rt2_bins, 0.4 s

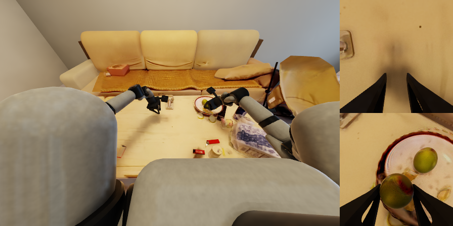R 594 -218 92, 51 34 -79, 56 -83 1, 52. L 546 142 86, -4 -36 -93, -99 14 -1, 33. Base. Camera 63 61 565, 69 0 -72, 0 -100 -1

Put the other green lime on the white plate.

0 149 84 117 134 125 91 136 128 128 128 128 128 128 158 128 128 128
